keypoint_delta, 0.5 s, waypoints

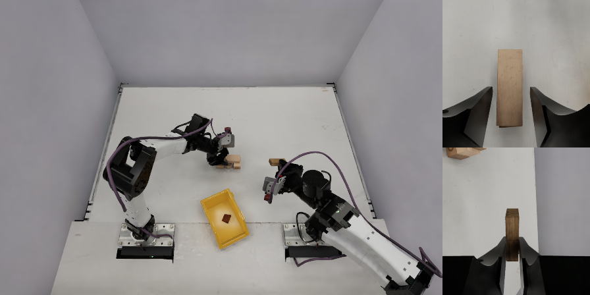R 217 795 384, -55 37 75, 9 -86 50, 15. L 19 882 461, 84 54 -3, -3 -1 -100, 49. Camera 963, 0 87 50, 100 0 0

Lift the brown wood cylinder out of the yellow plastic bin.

R455503477501474514497498497 L499483500501499495501499504
